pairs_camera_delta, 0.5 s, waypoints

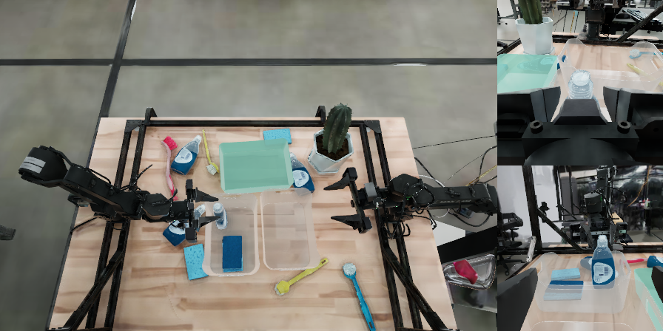R 231 106 869, -99 9 -8, -11 -88 46, 80. L -98 128 931, 96 -3 27, 15 89 -42, 50. Camera 1043, 0 -42 -91

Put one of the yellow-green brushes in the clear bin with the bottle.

R: position x=+0 y=+0 z=+0 | L: position x=+6 y=-30 z=-68 rotation rx=+0.1 ry=-0.2 rz=+0.2 grip=+1
